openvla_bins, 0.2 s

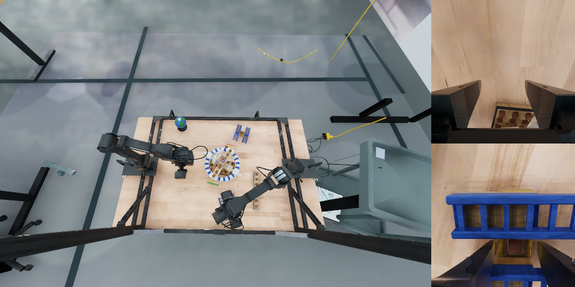R 84 377 939, 1 41 91, -30 -87 40, 37. L -177 138 1003, 26 40 88, 3 -91 40, 55. Camera 1046, 0 -41 -91

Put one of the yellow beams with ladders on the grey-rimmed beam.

128 129 130 128 128 128 114 128 128 128 128 128 128 176
